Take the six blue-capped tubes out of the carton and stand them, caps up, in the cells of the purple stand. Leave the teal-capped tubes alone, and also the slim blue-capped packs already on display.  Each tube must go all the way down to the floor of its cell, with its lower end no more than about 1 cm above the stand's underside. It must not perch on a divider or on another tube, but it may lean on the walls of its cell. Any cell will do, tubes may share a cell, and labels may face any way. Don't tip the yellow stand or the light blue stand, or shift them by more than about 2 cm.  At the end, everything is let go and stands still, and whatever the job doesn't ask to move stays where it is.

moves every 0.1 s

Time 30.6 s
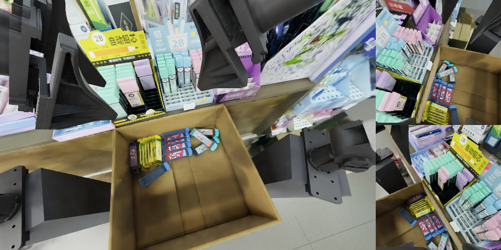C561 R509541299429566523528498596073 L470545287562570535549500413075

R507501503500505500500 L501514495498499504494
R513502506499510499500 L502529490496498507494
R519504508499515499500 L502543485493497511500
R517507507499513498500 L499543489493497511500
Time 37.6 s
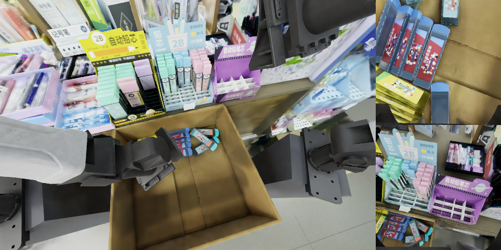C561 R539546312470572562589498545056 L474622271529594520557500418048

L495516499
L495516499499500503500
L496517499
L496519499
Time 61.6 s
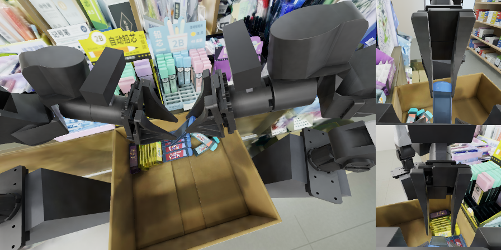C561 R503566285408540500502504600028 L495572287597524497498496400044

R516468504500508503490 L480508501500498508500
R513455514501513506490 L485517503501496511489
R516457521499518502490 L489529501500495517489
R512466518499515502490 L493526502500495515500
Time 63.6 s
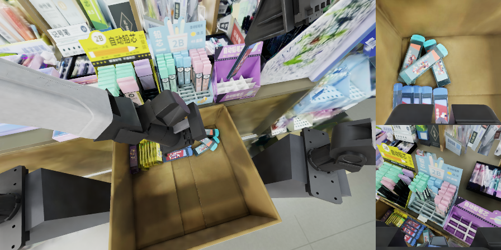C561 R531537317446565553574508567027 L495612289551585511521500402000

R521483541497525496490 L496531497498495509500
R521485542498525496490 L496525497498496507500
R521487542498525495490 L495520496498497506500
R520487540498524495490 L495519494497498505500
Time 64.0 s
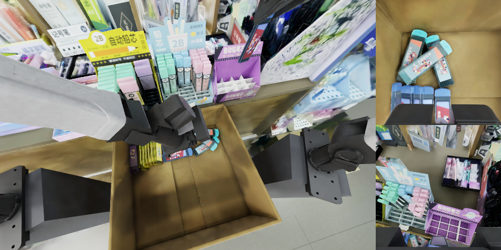C561 R539534331469574560590504542027 L496616290546588513524501403000

R514489530500518497490 L494518493497498504500
R512493526501516498490 L494519493497498504500
R512496523501515498490 L493519493497499504500
R512498522501514497490 L493519493497499505500
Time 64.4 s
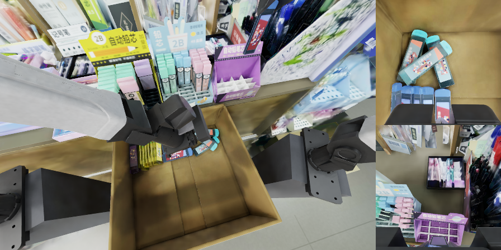C561 R542534338482577561596501528027 L496616290546588513524501403000

R508502516501510498490 L493519493497499504500
R506504511502506500490 L493519493497499504500
R504504508503504500490 L493518493497499504500
R504507506502503500490 L493518493497499504500
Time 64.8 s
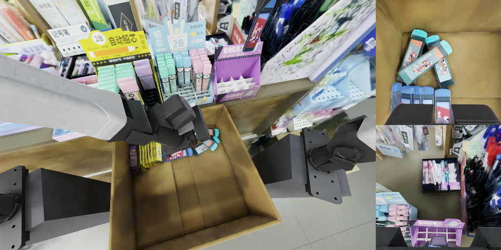C561 R542535342485576563597501523027 L496616290546588513524501403000

R506509503 L493518493497499504500
R506509503 L493518493497499504500
R506509503 L493518493497499504500
R505509502 L494516493497499504500
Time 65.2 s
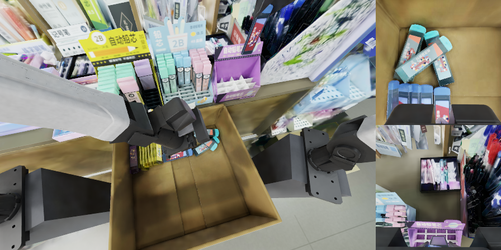C561 R543538343486577562598500522027 L495619289544589512525500403000

R506507501 L497510495498499502500
R505504501 L499504497
R505503500
R505501499
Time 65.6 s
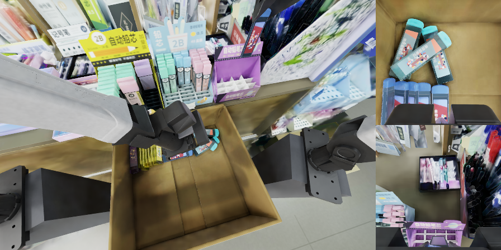C561 R543540343486577562598500522027 L494620288543590511525500403000

R505500499
R505500500
R505500500
R505500499
R505500499
R505500500
R505499500
R505499500
R505499500
R505499499
R505499499
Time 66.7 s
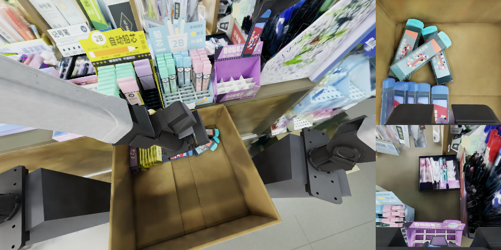C561 R543540343486577562598500522027 L495620288543590511526500403000

R504499499
R504499500
R504499500
R505511502501501499490 L499508500499500502500
R505524503499501499490 L500515500499499504500
R506532503 L501515501499499504500
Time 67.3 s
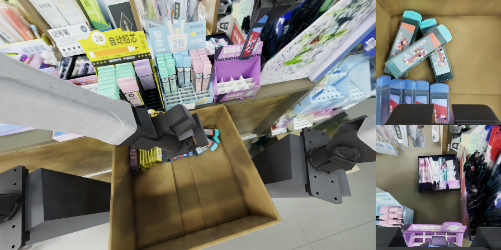C561 R543545344487577562598500520027 L493624287540591510526499403000

R506533501 L504509502
R504529500 L505505503
R503526498 L503508503
R503518498 L502508502
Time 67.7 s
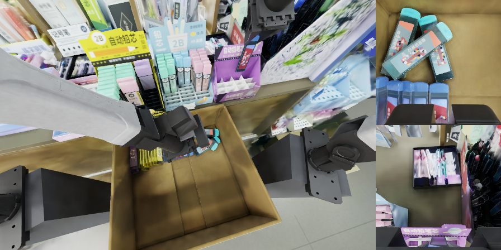C561 R544554345488578561598500520027 L494625288540591510526499403000

R503512498 L502508502
R503508498 L500508501
R503506498 L500508501
R503504498 L500508496
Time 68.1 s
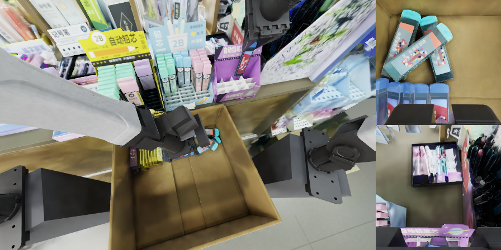C561 R544559345488578561598500520027 L495625288540591510526499403000

R503501498 L500508491
R503499498 L501508485
R503498498 L499508480
R502499499 L496509477
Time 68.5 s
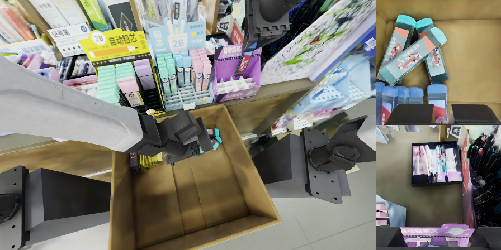C561 R544559345488578561598500520027 L497625286541590513526502404000

R502499499 L494509475498499503500
R503499498 L491509474497499503500
R503499499 L490509470496500503500
R502499499 L489506473495501503500
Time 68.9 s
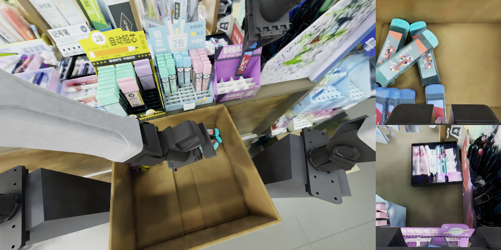C561 R544559345488578561598500520027 L499625282542589516528504404000

R502499498 L487504477494501504500
R502499498 L486500482494501504500
R502499498 L485496485494501504500
R502499498 L485491486495501504500
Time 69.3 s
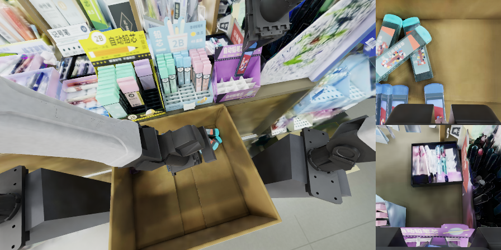C561 R544559345488578561598500520027 L497625279540590515527503404000

R502499498 L487485488496501503500
R502499499 L489474490497501501500
L493465493
L501465497498501497500
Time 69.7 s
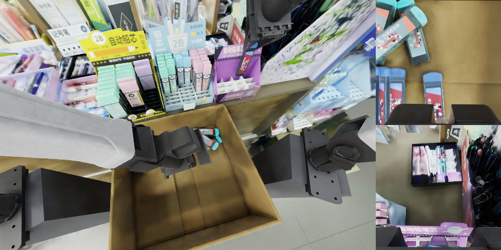C561 R544559344487578562598500521027 L492622276534593511527502404000

L507473506498501498540
L507484512498501501540
L511488516499501500531
L512492518499502499509
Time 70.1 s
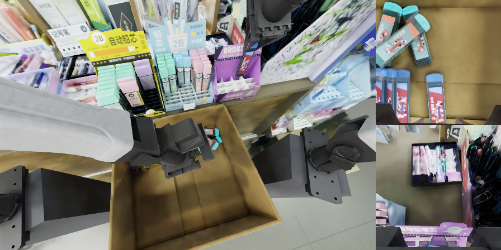C561 R545559344487578562598499521027 L493618278532594510527501404045

L505500513499502501505
L502504507499502501505
L503505505
L505504505
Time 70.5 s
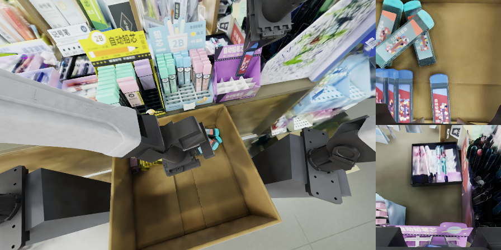C561 R545559344487578562598499521027 L492621279529595509527501404050

L506504505500502498500
L506501505500502497500
L505498505500502498500
L504497504
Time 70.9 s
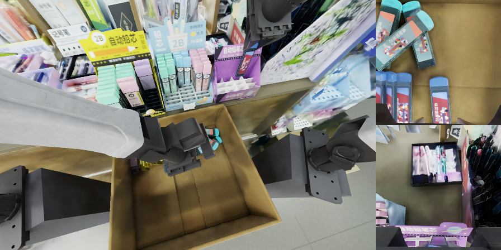C561 R545559344487578562598499521027 L493622279530595510527501404050

L503497504
L503497504
L503497504
L503497504
L503497504
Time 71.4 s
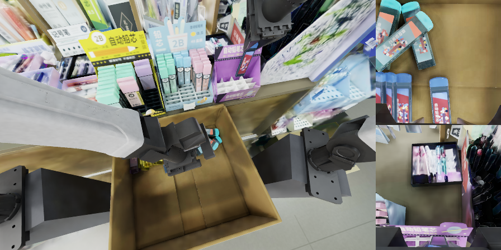C561 R545559344487578562598499521027 L493622280531595509526501403050

L503497503
L502498502
hold
hold
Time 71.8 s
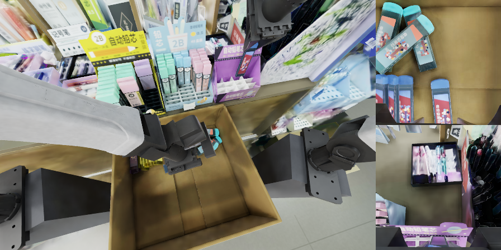C561 R545559344487578562598499521027 L494622280531595509525501403050

hold
R500504499 L500504498500495500500
R500508499 L501508496500489500500
R500507499 L501507496500490500500
R500507498 L500508498500492500500
